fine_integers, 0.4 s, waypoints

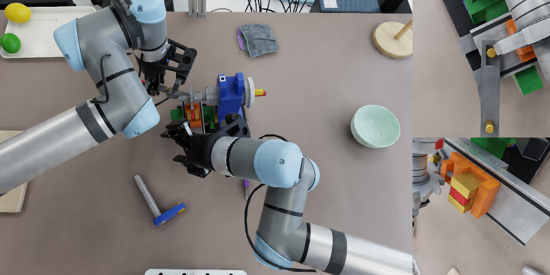R 413 61 154, 30 66 -69, -67 -37 -65, 68. L 599 108 127, 4 7 -100, -94 33 -1, 36. Camera 211 -16 774, 34 -2 -94, 0 -100 1
41348,6079,15431,-20941,10125,219,6827,59900,10788,12652,-17780,25048,493,3556

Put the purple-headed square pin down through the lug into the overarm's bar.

41241,3939,14425,-19995,14866,952,6823,59900,10788,12652,-17780,25048,493,3575
